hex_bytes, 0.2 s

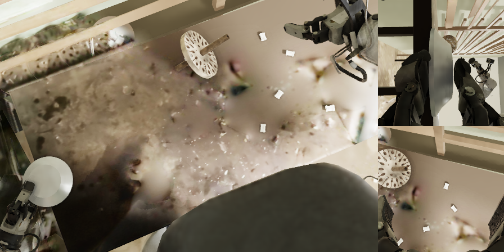R 237 722 375, -51 59 62, 79 4 61, 120. L -385 968 34, 35 -1 94, -1 -100 -1, 28. Camera 981, 0 98 19, 100 0 0

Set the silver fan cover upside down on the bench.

8008008008008008000007FF88C7F98078047F7FFF
